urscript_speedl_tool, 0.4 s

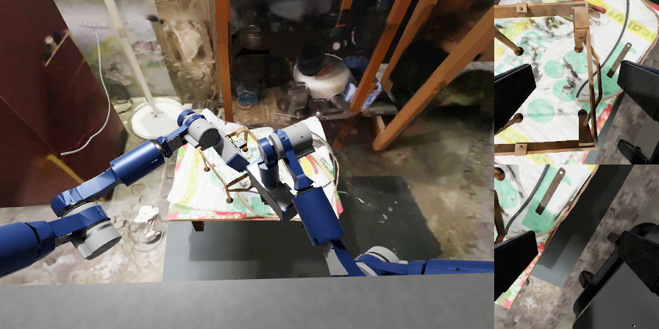R 79 644 325, 14 99 9, 55 -1 -83, 86. L -15 641 510, 42 86 28, 56 0 -83, 86. Base. Camera 831, 0 79 61, 100 1 0

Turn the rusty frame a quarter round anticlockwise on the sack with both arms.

speedl(in_tool([0.000, 0.000, 0.000, 0.00, 0.00, 0.00]), a=5) # right
rq_move(0) # right
speedl(in_tool([0.000, 0.000, 0.000, 0.00, 0.00, 0.00]), a=5) # left
rq_move(0) # left
set_base([0.047, 0.015, 0.004])
